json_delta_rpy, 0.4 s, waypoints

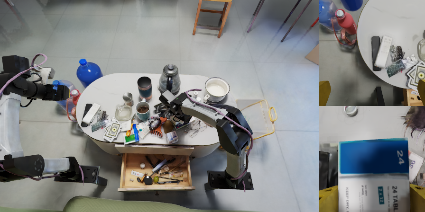R 324 -144 71, 36 -22 -91, -49 -87 1, 66. L 280 427 303, 47 0 -88, 1 -100 1, 94. Camera -106 -44 901, 50 3 -87, 4 -100 -1

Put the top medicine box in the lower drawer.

{"right": {"position": {"x": 0.5, "y": 0.5, "z": 0.1}, "rotation": {"roll": 0.1, "pitch": -0.1, "yaw": -0.7}, "grip": 0.63}}
